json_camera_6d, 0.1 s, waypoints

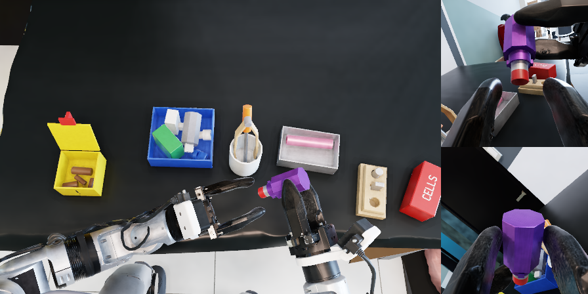R 110 59 576, -25 -95 19, 58 1 82, 33. L 47 78 607, 94 -33 0, 33 93 -16, 34. Camera 740, 0 -38 -92
{"right": {"position": [0.110, 0.059, 0.576], "rotation": [0.777, -0.316, -0.544, 0.577, 0.014, 0.817], "gripper": 0.033}, "left": {"position": [0.047, 0.078, 0.607], "rotation": [-0.047, -0.149, -0.988, 0.325, 0.933, -0.156], "gripper": 0.034}}

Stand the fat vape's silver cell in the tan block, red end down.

{"right": {"position": [0.112, 0.059, 0.577], "rotation": [0.777, -0.317, -0.544, 0.577, 0.014, 0.816], "gripper": 0.022}, "left": {"position": [0.065, 0.069, 0.607], "rotation": [-0.043, -0.142, -0.989, 0.317, 0.937, -0.148], "gripper": 0.033}}
